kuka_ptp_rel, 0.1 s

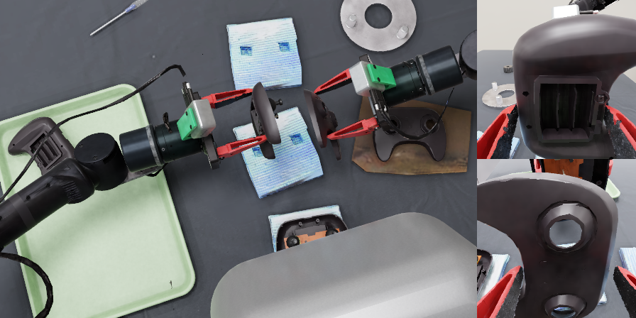R joints 13 123 -73 53 -31 -82, 388 -150 129, 5 92 -39, 99 -8 -8, 68. L joints -9 150 -87 -89 28 122, 410 -31 160, -2 -100 0, -100 2 0, 65. Camera 174 68 1002, 21 -7 -98, -31 -95 0

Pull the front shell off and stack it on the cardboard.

R: PTP_REL {A1 1.50, A2 -1.20, A3 2.31, A4 -11.37, A5 -2.37, A6 12.06}
R: GRIP(27.1)
L: GRIP(24.9)
